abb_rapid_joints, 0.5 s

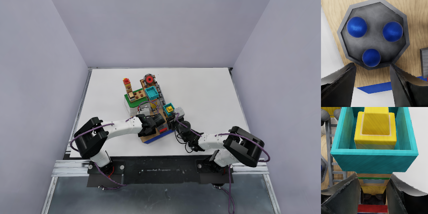R joints 54 81 18 48 27 7, 264 -62 94, 88 44 -21, 45 -89 1, 31. L joints -56 93 56 -43 -27 -68, 198 86 37, 46 13 -88, 24 -97 -1, 52. Camera -173 14 950, 51 -2 -86, -1 -100 1
T_ROB_R: MoveAbsJ [53.8,80.6,17.6,48.1,26.9,6.8], vmax, fine, tool0;
T_ROB_R: g_MoveTo 31.3;
T_ROB_L: MoveAbsJ [-56.1,93.0,55.8,-42.7,-27.0,-68.2], vmax, fine, tool0;
T_ROB_L: g_MoveTo 51.6;

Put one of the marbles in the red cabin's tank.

T_ROB_R: g_MoveTo 17.0;
T_ROB_L: MoveAbsJ [-55.3,93.8,54.9,-40.4,-27.1,-67.0], vmax, fine, tool0;
T_ROB_L: g_MoveTo 50.2;
